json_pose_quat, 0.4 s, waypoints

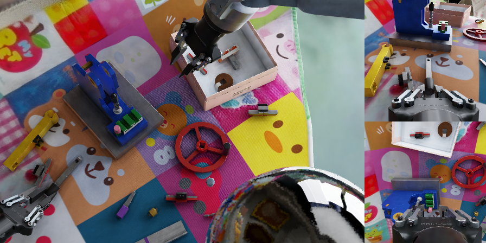R 479 -92 236, 11 41 -90, -95 -21 -21, 29. L 416 250 13, 42 -73 -54, -87 -50 1, 20. Camera 33 93 1113, 35 -15 -92, -40 -92 0
{"right": {"position": [0.479, -0.092, 0.236], "rotation": [0.202, -0.773, 0.595, 0.085], "gripper": 0.029}, "left": {"position": [0.416, 0.250, 0.013], "rotation": [0.242, 0.760, -0.437, 0.415], "gripper": 0.020}}

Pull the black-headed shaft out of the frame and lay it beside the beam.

{"left": {"position": [0.416, 0.249, 0.013], "rotation": [0.243, 0.760, -0.437, 0.415], "gripper": 0.037}}
